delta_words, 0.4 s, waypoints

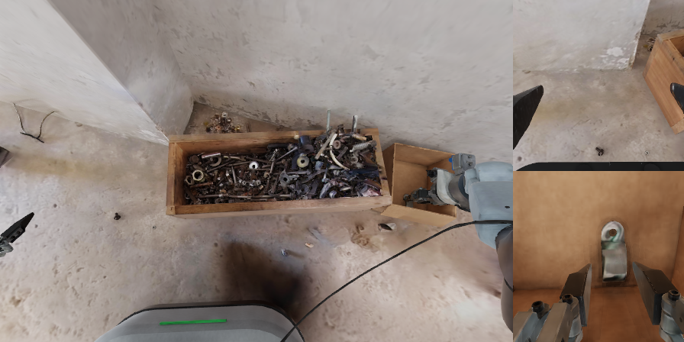R 541 811 123, 4 100 0, 99 -4 -17, 37. L -485 471 59, 19 56 81, 97 0 -23, 101. Camera 868, 0 96 27, 100 0 0

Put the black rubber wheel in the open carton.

R left 15 up 140 away 3 tipaway 10 ccw 1 tipright 2 open 1
